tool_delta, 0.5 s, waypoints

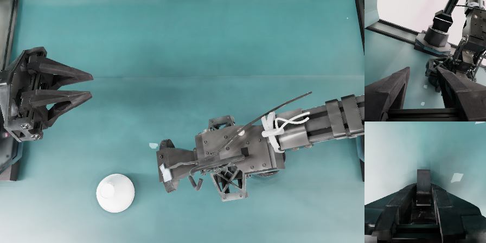R 102 654 90, 32 95 5, -13 -1 99, 16. L -159 454 182, 99 -3 13, 12 -33 -94, 29. Camera 690, -1 97 26, 100 1 0

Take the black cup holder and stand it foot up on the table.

R505498501500501500524 L500500500500500500501
